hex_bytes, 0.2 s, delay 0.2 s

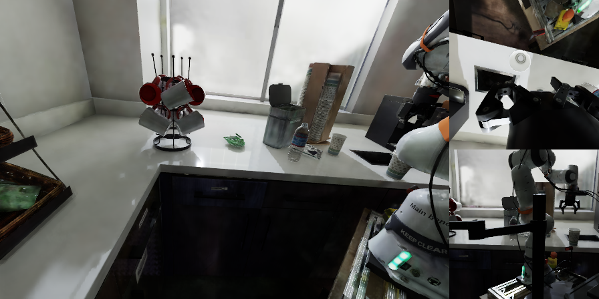R 810 159 736, -1 100 0, -97 -1 -22, 89. Camera 392, 5 42 91, 99 -11 0

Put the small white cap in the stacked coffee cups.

done
